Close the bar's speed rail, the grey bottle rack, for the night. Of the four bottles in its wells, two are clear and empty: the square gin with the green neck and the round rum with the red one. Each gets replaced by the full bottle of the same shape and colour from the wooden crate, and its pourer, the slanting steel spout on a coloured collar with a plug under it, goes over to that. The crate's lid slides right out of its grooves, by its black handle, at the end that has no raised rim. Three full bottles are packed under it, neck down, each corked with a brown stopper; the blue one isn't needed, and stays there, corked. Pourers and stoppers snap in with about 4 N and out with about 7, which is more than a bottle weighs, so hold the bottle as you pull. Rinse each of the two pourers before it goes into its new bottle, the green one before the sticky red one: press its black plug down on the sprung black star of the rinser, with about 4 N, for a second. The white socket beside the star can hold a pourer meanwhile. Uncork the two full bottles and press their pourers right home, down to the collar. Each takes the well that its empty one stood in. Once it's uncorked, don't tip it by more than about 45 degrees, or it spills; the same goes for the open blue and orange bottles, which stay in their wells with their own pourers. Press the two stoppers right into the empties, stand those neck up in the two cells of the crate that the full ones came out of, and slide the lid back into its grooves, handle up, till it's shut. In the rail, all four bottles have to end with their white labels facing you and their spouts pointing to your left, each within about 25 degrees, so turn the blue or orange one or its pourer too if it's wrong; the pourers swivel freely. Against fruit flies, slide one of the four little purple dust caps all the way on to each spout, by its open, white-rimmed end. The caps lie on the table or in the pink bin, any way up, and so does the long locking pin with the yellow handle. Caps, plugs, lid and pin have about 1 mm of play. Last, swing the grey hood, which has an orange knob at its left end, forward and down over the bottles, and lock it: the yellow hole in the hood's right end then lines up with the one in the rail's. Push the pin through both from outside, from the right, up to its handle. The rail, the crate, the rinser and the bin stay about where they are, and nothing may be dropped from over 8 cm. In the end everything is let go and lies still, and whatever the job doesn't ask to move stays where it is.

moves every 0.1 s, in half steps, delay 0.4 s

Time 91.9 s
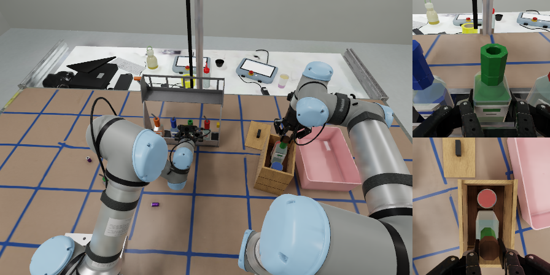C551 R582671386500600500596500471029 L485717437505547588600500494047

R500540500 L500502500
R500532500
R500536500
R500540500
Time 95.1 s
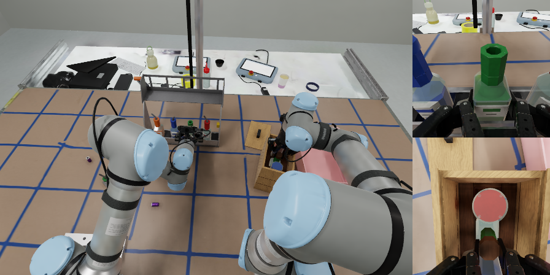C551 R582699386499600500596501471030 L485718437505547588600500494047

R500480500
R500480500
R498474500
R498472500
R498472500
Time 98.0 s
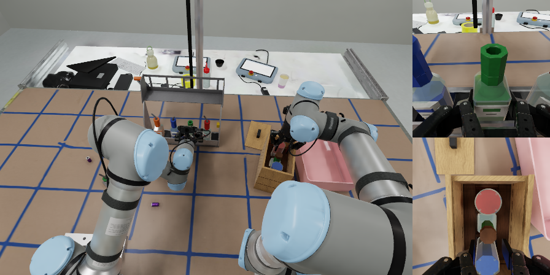C551 R582688386498600500596502471042 L485718437505547588600500494047

R500496500
hold
hold
hold
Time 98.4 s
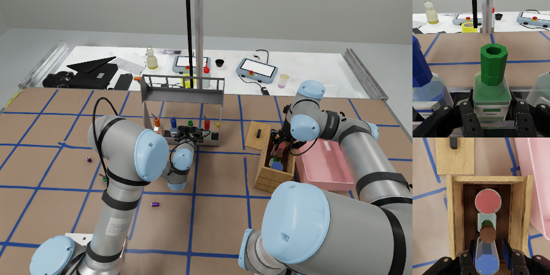C551 R582687386498600500596502471042 L485718437505547588600500494047

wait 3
L500500500502500500514
L500500500502500500511
L500500500502500500511
L500500500502500500511
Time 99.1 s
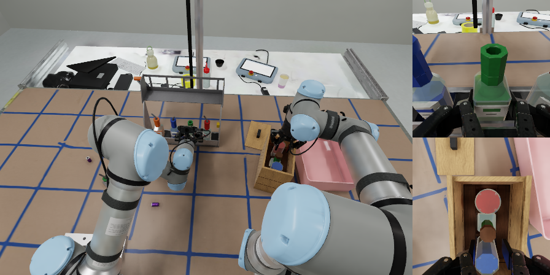C551 R582686386499600500596501471042 L485718437505547588600500494047

L500500500500500500511
hold
L501492492
L499484484
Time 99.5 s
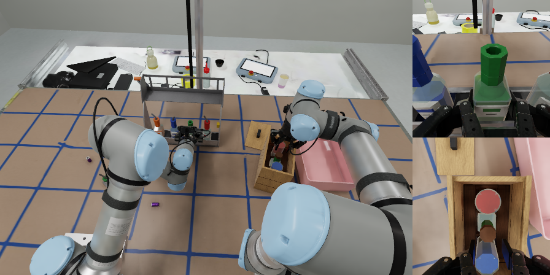C551 R582686386499600500596501471042 L485718437505547588600500494053

L499482484
L498474478
L497470474
L498476478
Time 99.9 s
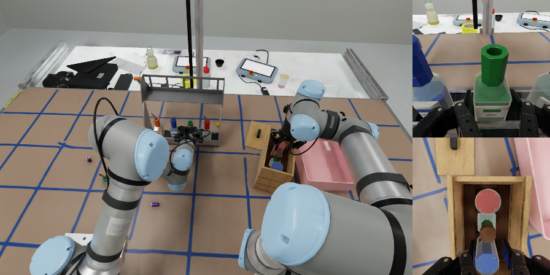C551 R582686386499600500596501471042 L485718437505547588600500494057

L498472476
L499470474
L498474478
L500472476
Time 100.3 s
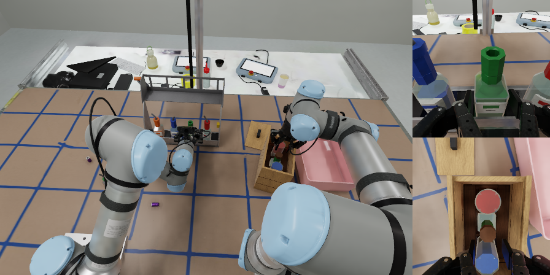C551 R582686386499600500596501471042 L484716434505547588600501494057

L499470474
L498476478
L498472476
L495470474
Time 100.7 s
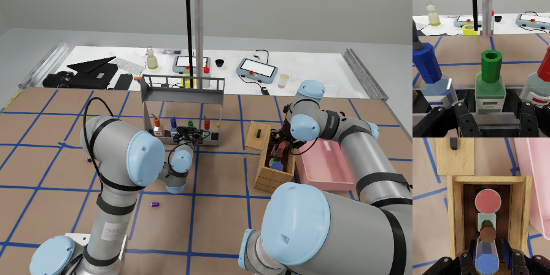C551 R582686386499600500596501471042 L484713431505547588600501494057

L496474480
L494470479
L490468477
L490474481
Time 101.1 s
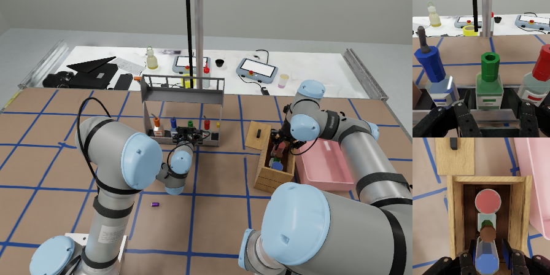C551 R582686386499600500596501471042 L484710429505547588600501494057

L488472480
L488470478
L490474481
L494480487
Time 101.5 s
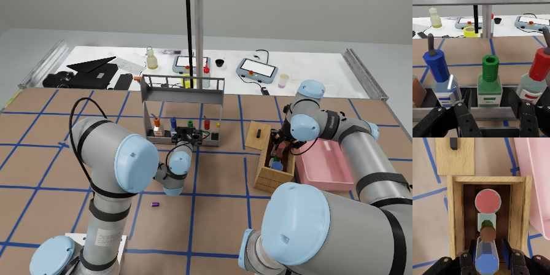C551 R582686386499600500596501471042 L483707426505547588600501494057

L495486493
L497492496
L498494498
L500496498
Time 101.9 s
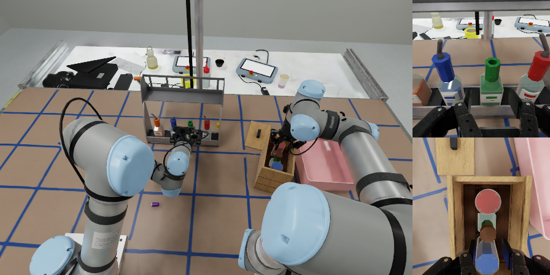C551 R582686386499600500596501471042 L482704423505547588600501494057

hold
hold
hold
hold
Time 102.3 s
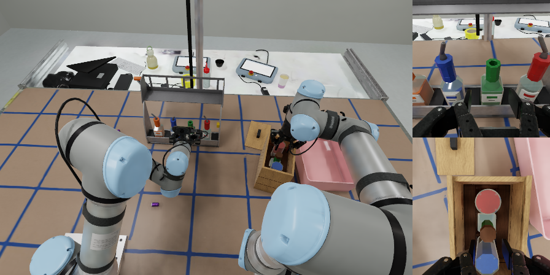C551 R582686386499600500596501471042 L482703423505547588600501494057

hold
L494502503500498500500
L479502510496494499500
L457504518491490496500
L425508526482482493500
L394510532476476490500
L361514532469468485500
L332516527462460483500
L306520518457452477500
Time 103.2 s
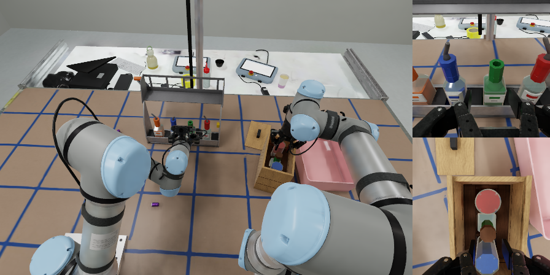C551 R582686386499600500596501471042 L480703423504547588600500495057

L287522501454444474500
L270526480449436469500
L263528452449428465500
L262530424446422461500
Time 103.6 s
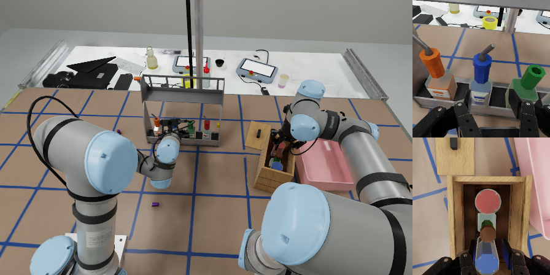C551 R582686386499600500596501471042 L464704427496558581599495509057

L268530399448418459500
L281528374447414457500
L302526352449412457500
L325524337451410456500
